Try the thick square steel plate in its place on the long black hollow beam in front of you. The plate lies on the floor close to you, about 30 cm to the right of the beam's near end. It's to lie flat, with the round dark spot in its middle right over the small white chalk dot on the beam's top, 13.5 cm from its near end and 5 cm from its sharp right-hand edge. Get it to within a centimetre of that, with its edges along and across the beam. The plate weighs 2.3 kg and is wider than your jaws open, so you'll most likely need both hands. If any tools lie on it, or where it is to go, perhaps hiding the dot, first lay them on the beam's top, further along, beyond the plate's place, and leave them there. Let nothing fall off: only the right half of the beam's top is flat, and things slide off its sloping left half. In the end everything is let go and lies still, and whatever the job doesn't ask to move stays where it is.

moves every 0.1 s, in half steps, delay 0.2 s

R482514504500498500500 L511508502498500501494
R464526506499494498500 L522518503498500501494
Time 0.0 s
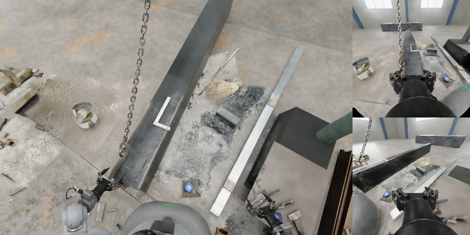C564 R604788274478558579597505524097e560760150 L417783303533556576591504459097e406751160

R444538509497492499500e492482477 L535522505498500501483e473482496
R438542511498490501500e497478473 L540524505497500499486e463478496
R432546511496488501500 L545528502496502499490
R458526508498494501500 L528518501
R458526506498494501500 L527514504498500501487e470486504
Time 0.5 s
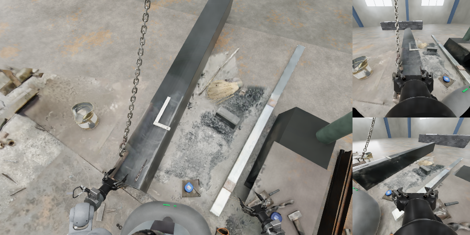C564 R592797276473559576595504530097e558758147 L424789304532558575591503459079e402749160

R450536509497492499500 L532522506498500501487e460486507
R436544511497490499500e494492489 L542530500496502499491
R458526506500494500500e501488489 L525518500
R455528505498494501500 L525516504498500501487e475496513
R448536509497492499500 L532524506498500501487e470498517
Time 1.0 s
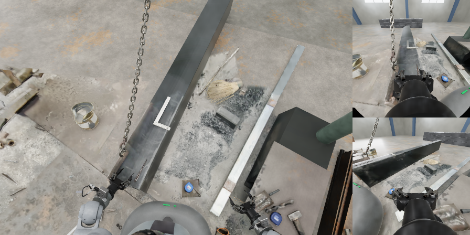C564 R581805278470560574594504535097e556758146 L431794305532560574591502459066e397748162

R434542512498490501500 L543530502496502499490
R458524508500494500500 L524518502
R458526508498494501500e508494497 L520518504498500501490
R451536510497492499500e512494498 L522528503498500501490e479504518
R434544510497488499500 L531534504496500499493e476506523
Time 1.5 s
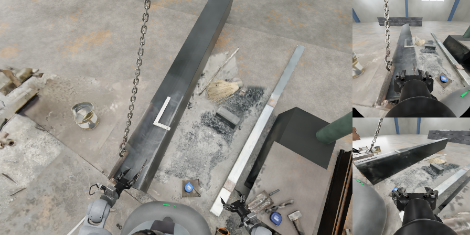C564 R571812280467561571592503540097e555758145 L437799306531561573591502459051e394750165

R460528505498494501500 L518522502
R458526508499494503500 L511524502
R451536510500492500500 L507536502
R436544511497490499500e509504508 L508546499496498501500e486504515
R436546511497490499500e514504510 L504528501e480500515
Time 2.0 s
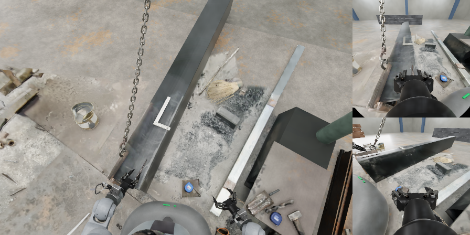C564 R559821282462563568588503547097e556758146 L442806306531562572591502459044e391751168

R438548511497490499500 L504508501
R442548509498490501500
R442550509498490501500
R446554508497490499500 Le478492510
R448554507498490501500e512514521 Le472488512
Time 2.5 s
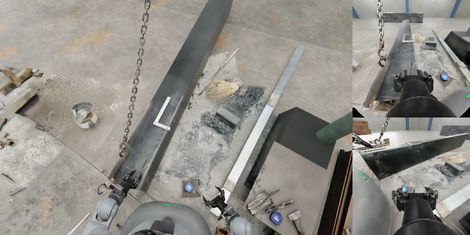C564 R545833284458565564584503554097e558761150 L442810306530564571592501460044e389751170

R452556508498490501500e515516525
R456562507496490499500 L501502496
R460560505496490499500
R461562505497490499500 Le472486512
R465568503497492499500 Le467486515
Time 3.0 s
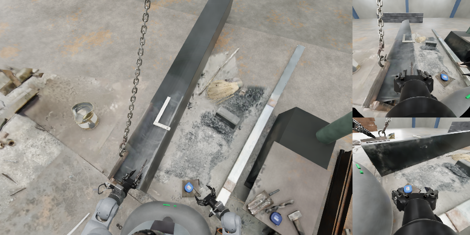C564 R534847286453566558580503560097e559765156 L442810306530564571592501460044e386750171

R467564503498492501500
R479540501e512510521
R486534503497496499500e515506518
R488536502497494499500 Le468484517
R488534502 Le462482519
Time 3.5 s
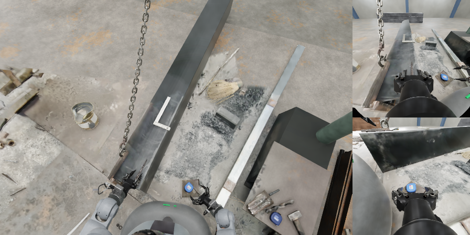C564 R528859286450567555576504565097e559769162 L443809306530564571592501460044e383748172

R491530499497496499500
R492522501
R492516503
R494516500 Le467482520
R494512502500498500500e511500509 Le462480524
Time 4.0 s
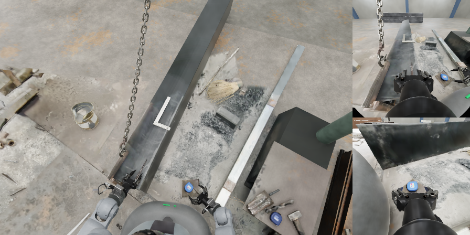C564 R526865287449568553574504567097e561771166 L443809306530564571592501460044e379746174

R494510502e516500509
R496512501
R496512499
R498508501500498500500 Le468482524
R499504503 Le468482524
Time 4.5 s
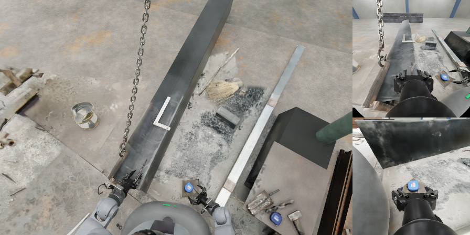C564 R524868287448568552574504568097e562771167 L443809306530564571592501460044e375744177

hold
hold
hold
hold
hold
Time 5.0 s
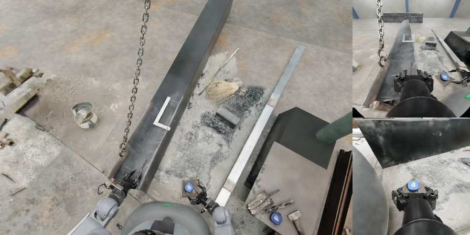C564 R524869287448568552573504568097e562771168 L443809306530564571592501460044e372742178

hold
hold
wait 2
R498502501 L501504502
R497504503 L501508502
R495508504 L499510503e482492517
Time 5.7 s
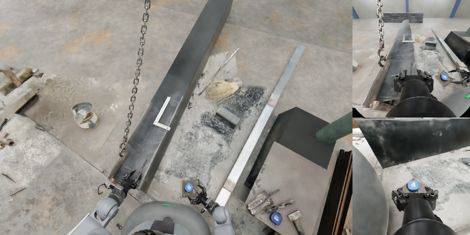C564 R524869287448568552573504568097e562772168 L443810306530564571592501460044e371742179

R494508506 L497510503e477488520
R493508504 L498512501
R495506504 L498510501
R495506504 L499508503
R494508506e507502508 L499508504e485494518
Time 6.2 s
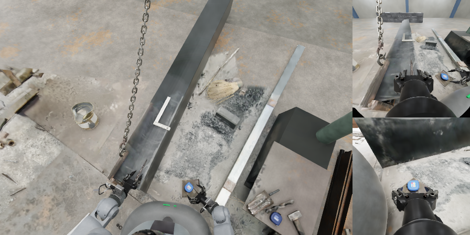C564 R523870288448568552573504568097e562772169 L443812306530564571592501460044e369740182

R494508506e508502510 L499510504e482492521
R497506503 L499508503
R497506503 L499508503
R496506506 L499508504
R496508506 L499510504e490496514
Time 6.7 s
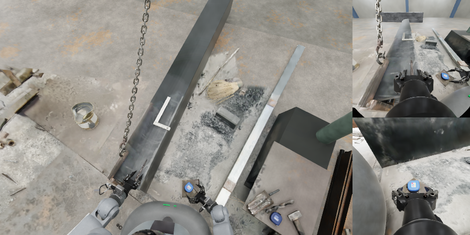C564 R522872289448568552573504568097e562773171 L443814306530564571592501460044e366739184

R496506506 L499506503e486494515
R495506504 L499508503
R493508504 L498512501
R494508506e508502510 L496516501
R500500500 L500500500500500500500
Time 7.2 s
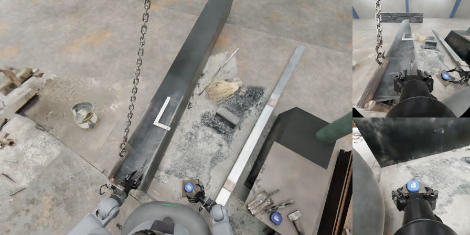C564 R522874290448568552573504568097e562773172 L443815307530563572592501460044e365739186

R500500500 L500500500
hold
hold
hold
R497506503 L498500501500500500460
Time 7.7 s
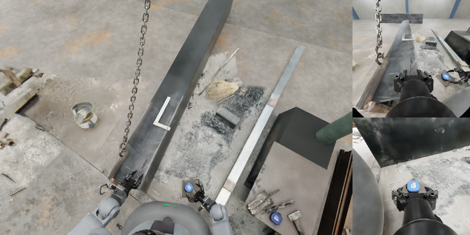C564 R521874290448568552573504568097e563774173 L443815307531563572592501460044e365739186

R497510503 L498500501500500500460
R497512503 L500500500500500500467
R497512503 L500500500500500500487
R497510503 L500500500500500500489
R496510501 L500500500500500500489e489492510
